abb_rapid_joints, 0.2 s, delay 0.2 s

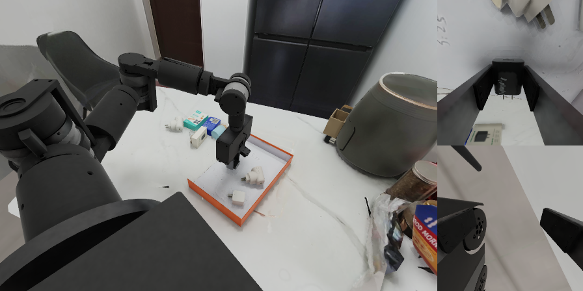R joints 92 -92 73 30 -10 -19 -157, 259 -404 -429, 23 3 -97, 6 -100 -2, 86. L joints -2 46 11 -99 -90 81 17, 468 388 39, -1 0 -100, -95 -32 1, 35. Torso joints 479. Base. Head 50 46. Camera 123 60 607, 45 53 -72, 76 -65 0
T_ROB_R: MoveAbsJ [91.9,-91.5,72.6,30.1,-9.5,-19.4,-157.4], vmax, fine, tool0;
T_ROB_R: g_MoveTo 86.0;
T_ROB_L: MoveAbsJ [-1.6,45.6,10.6,-98.9,-90.0,80.5,17.1], vmax, fine, tool0;
T_ROB_L: g_MoveTo 35.4;
Set_torso [478.9];
Set_base [0.0,0.0,0.0];
Set_head [50.0,45.9];

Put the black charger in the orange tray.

T_ROB_L: MoveAbsJ [-1.4,45.5,10.7,-98.9,-89.9,80.2,17.1], vmax, fine, tool0;
T_ROB_L: g_MoveTo 24.4;
Set_base [0.0,0.0,-0.1];
